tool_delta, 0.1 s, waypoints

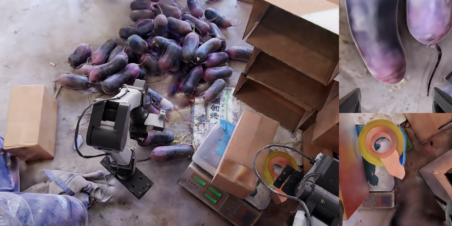R 369 853 163, 24 92 31, 80 0 -60, 97. L -109 1109 427, 9 98 -19, 0 -19 -98, 70. Camera 1213, 0 91 42, 100 0 0

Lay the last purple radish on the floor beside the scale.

R500501501500500500501 L555458466512504487501
